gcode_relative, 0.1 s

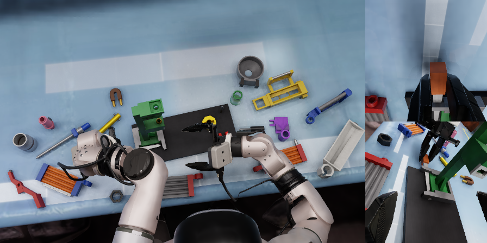R 264 5 92, 14 95 -28, 88 1 47, 83. L 281 182 19, 4 -23 -97, 99 15 0, 15. Camera 86 37 952, 28 -3 -96, -10 -100 0

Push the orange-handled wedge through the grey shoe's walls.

T1 G91 G1 X0.0 Y0.0 Z0.0 A0.0 B0.0 C0.0 S83.6
T2 G91 G1 X1.1 Y0.2 Z0.1 A0.0 B0.0 C0.0 S0.0
